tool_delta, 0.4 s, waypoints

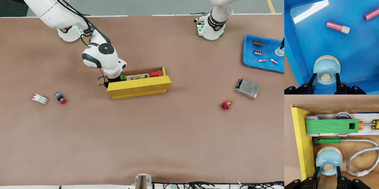R -164 987 399, 2 99 -17, 99 0 14, 35. L 975 987 705, 7 99 16, -91 0 42, 40. Camera 1044, -1 94 35, 100 1 0

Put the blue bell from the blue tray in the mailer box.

R510483437500499514499 L500499500500500500460
